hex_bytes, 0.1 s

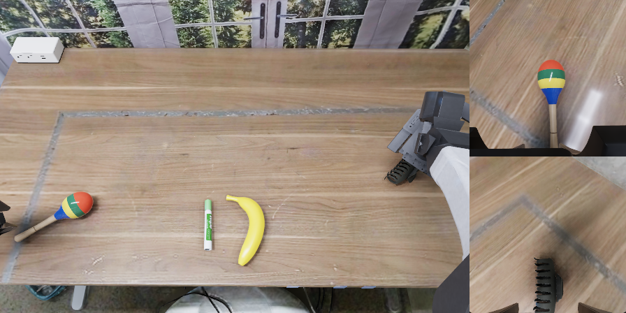R 408 670 376, 47 75 47, 71 -1 -70, 73. L -480 669 238, 46 76 45, 49 20 -85, 43. Camera 765, 0 87 50, 100 1 0

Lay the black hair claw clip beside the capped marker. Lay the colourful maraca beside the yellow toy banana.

80B7FF8578008008000097FF80B83C7E18067E86BE
